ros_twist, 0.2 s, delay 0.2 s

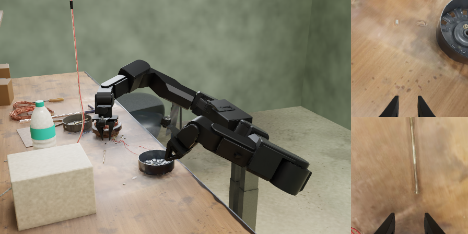R 613 -113 66, 4 10 -99, 95 -32 0, 27. L 473 306 142, 41 -49 -77, -77 -64 -1, 18. Base. Camera 881 1511 750, -32 -88 -34, -94 34 0

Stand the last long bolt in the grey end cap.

right_twist: {linear: {x: 0.032, y: 0.046, z: -0.034}, angular: {x: 0.07, y: 0.01, z: 0.06}}
right_gripper: {position: 0.028}
left_twist: {linear: {x: 0.000, y: 0.000, z: 0.000}, angular: {x: 0.00, y: 0.00, z: 0.00}}
left_gripper: {position: 0.018}
cmd_vel: {linear: {x: 0.000, y: 0.000}, angular: {z: 0.00}}
